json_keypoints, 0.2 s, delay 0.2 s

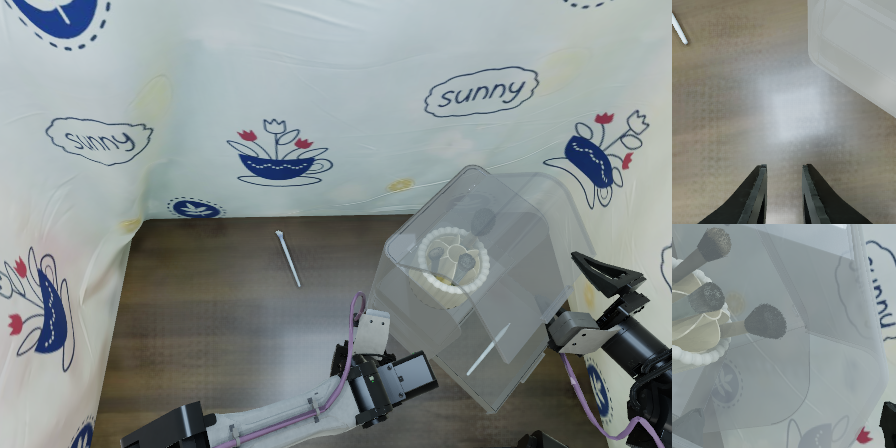R 251 -302 353, 85 47 -23, 37 -23 90, 88. L 206 -20 122, 54 1 -84, -18 -98 -13, 18. Camera 60 40 938, 45 -3 -89, -3 -100 2
{"right": {"points": [148.2, -358.5, 380.3, 230.9, -289.5, 304.4, 270.6, -315.0, 402.0]}, "left": {"points": [141.4, -21.1, 223.6, 202.6, -38.3, 120.0, 209.3, -1.3, 124.8]}}

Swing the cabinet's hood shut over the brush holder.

{"right": {"points": [145.4, -359.1, 348.5, 235.0, -288.6, 282.1, 271.4, -331.7, 376.0]}, "left": {"points": [178.5, 16.3, 220.6, 245.8, -0.7, 120.1, 249.0, 44.7, 124.9]}}
